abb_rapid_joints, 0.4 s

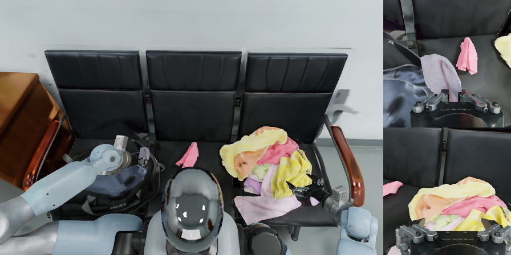R joints -127 53 110 123 51 -36 -51, 296 -452 278, 76 30 -58, 36 -93 0, 104. L joints 43 34 -21 -136 -150 38 -21, 348 223 284, 38 -28 -88, -22 -95 21, 15. Camera -110 -7 1231, 57 3 -82, 4 -100 -1
T_ROB_R: MoveAbsJ [-127.1,52.6,110.0,123.0,50.7,-35.7,-50.8], vmax, fine, tool0;
T_ROB_R: g_MoveTo 103.6;
T_ROB_L: MoveAbsJ [43.4,33.7,-20.5,-136.2,-150.3,37.6,-21.4], vmax, fine, tool0;
T_ROB_L: g_MoveTo 15.3;

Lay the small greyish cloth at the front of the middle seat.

T_ROB_L: MoveAbsJ [46.7,37.6,-30.7,-136.2,-145.3,41.3,-10.1], vmax, fine, tool0;
T_ROB_L: g_MoveTo 0.0;
